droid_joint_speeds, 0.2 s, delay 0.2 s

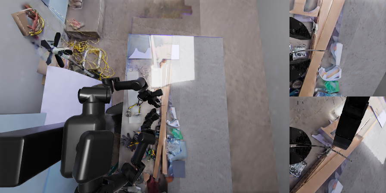R joints -28 -21 63 -105 -58 47 -29, 355 136 129, 39 56 -73, 72 -68 -13, 3. L joints 11 20 11 -126 80 69 38, 391 191 188, 57 -31 -76, 4 -92 40, 43. Camera 256 153 1107, 0 13 -99, 100 -3 0

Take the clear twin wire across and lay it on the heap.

[-0.01, 0.00, 0.01, 0.00, 0.00, -0.01, 0.00, 1.00, -0.04, -0.02, -0.07, 0.10, -0.13, -0.09, -0.09, 0.69]
